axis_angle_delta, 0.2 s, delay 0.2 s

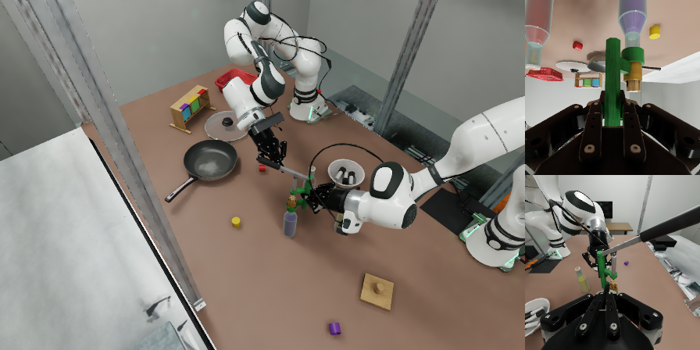R 538 -73 310, -1 85 -53, 100 2 2, 0. L 512 25 253, 19 -86 -48, 97 23 -2, 21. Camera 1019 443 1100, -39 -52 -76, -80 61 0

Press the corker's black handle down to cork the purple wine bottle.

right position: -3.4 -2.7 11.8; rotation: -0.17 0.08 -0.98 13.3; gripper: 0.0
left position: -0.1 0.1 -0.3; rotation: 1.00 0.06 -0.07 0.4; gripper: 0.0
